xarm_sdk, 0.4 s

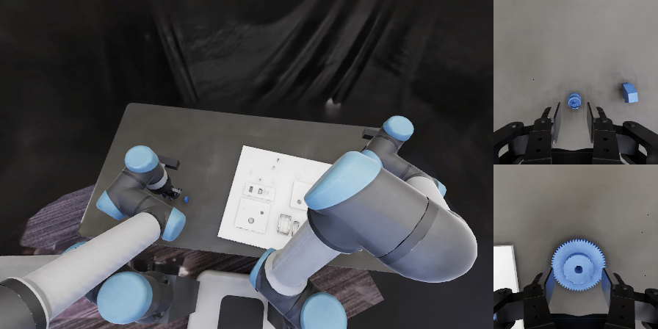R 499 -443 54, 0 0 -100, -17 -98 0, 45. L 329 256 49, 0 0 -100, -17 -99 0, 26. Camera 40 -42 951, 44 3 -90, 10 -100 2
right.set_servo_cartesian([498.9, -442.9, 53.8, 179.8, 0.0, -10.0])
right.set_gripper_position(452)
left.set_servo_cartesian([328.7, 256.2, 48.7, -180.0, 0.1, -9.8])
left.set_gripper_position(258)

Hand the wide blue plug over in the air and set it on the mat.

right.set_servo_cartesian([496.8, -415.3, 52.0, 180.6, 6.5, -9.4])
right.set_gripper_position(453)
left.set_servo_cartesian([328.8, 256.2, 49.3, -180.0, 0.1, -9.8])
left.set_gripper_position(260)
